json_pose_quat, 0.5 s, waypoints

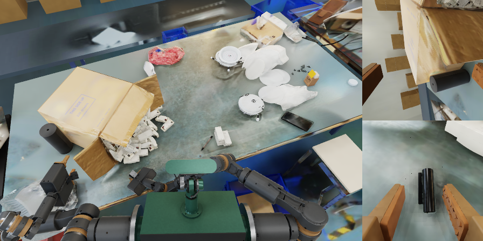R 319 308 30, 44 60 -66, 81 -59 0, 30. L 250 497 368, 94 0 -35, -35 1 -94, 72. Camera -121 19 1216, 57 1 -82, -1 -100 -2
{"right": {"position": [0.319, 0.308, 0.030], "rotation": [0.186, -0.813, -0.413, -0.367], "gripper": 0.030}, "left": {"position": [0.250, 0.497, 0.368], "rotation": [0.405, -0.576, 0.585, -0.402], "gripper": 0.072}}

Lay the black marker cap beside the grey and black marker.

{"right": {"position": [0.321, 0.310, 0.023], "rotation": [0.186, -0.812, -0.414, -0.368], "gripper": 0.031}, "left": {"rotation": [0.404, -0.576, 0.586, -0.402]}}
